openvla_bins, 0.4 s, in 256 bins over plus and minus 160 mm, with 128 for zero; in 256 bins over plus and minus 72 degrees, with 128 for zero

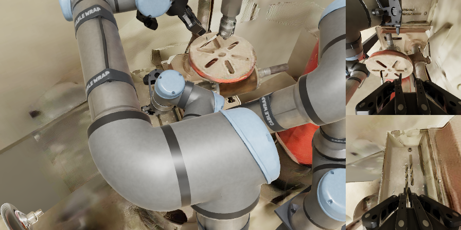R -53 -9 1096, -15 24 96, 96 -21 20, 9. L 76 -255 894, 57 32 76, -30 -78 56, 34. Camera 907, 0 -58 -81

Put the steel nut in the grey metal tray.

128 128 128 128 128 128 0 128 128 128 128 128 128 97
